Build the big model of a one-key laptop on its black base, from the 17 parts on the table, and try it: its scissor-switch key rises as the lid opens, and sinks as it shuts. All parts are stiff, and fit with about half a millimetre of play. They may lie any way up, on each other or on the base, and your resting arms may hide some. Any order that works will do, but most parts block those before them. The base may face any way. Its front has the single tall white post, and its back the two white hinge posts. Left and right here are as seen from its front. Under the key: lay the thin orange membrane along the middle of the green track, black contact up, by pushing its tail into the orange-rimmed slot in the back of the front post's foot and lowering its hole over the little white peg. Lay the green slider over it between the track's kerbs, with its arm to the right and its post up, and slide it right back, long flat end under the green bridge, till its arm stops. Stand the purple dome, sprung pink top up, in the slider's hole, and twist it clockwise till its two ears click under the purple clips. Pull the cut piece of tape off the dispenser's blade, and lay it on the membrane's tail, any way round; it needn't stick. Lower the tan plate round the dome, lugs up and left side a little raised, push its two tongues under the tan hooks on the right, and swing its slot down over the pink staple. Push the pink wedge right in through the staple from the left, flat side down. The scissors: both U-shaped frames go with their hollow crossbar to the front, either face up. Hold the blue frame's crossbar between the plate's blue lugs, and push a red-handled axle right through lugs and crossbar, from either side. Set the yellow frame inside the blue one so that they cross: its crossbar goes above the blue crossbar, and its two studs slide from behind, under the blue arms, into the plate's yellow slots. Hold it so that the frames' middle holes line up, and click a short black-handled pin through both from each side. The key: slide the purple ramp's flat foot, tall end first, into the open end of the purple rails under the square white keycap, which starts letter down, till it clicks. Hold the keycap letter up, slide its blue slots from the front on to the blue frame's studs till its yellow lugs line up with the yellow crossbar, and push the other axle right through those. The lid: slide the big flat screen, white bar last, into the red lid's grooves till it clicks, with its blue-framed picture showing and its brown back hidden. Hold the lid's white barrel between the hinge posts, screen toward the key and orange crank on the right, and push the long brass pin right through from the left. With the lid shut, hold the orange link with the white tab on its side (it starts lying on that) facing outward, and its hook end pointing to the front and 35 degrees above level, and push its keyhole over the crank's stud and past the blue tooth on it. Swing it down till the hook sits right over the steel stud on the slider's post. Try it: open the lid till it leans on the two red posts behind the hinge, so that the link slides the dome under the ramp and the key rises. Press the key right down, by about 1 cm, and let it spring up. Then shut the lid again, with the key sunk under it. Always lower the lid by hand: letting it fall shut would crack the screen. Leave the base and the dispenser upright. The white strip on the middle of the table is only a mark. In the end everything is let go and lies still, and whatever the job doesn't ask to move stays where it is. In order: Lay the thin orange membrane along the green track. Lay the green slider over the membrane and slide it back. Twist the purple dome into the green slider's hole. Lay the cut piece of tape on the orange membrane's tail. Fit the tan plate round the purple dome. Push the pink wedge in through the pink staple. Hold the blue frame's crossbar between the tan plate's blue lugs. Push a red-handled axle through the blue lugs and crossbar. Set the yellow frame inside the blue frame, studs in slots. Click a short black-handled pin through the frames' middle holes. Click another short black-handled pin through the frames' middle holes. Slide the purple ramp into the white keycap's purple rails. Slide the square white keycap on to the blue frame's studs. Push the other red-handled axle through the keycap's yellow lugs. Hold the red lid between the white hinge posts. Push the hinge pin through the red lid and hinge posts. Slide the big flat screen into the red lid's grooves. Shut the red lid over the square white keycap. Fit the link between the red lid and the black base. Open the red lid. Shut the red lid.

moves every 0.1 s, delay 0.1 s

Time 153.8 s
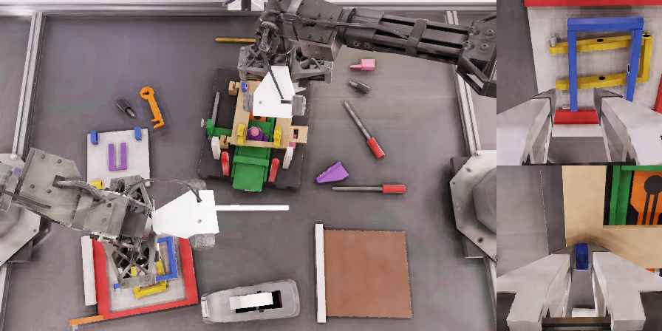C573 R525682341518598497403518514008 L466678273496600501516501401027

R500508500 L499502501
R500505500 L499502502
R500504501 L499502501
R499502500 L499502501
